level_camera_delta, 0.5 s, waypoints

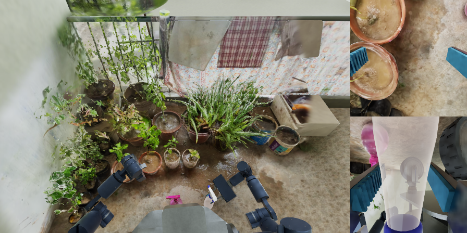R 213 1272 389, -77 50 -39, 46 2 -89, 45. L -245 1156 529, 8 97 23, 48 17 -86, 92. Camera 1458, -1 75 66, 100 2 0

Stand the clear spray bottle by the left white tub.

R426483541505512507455 L505504496500500500499
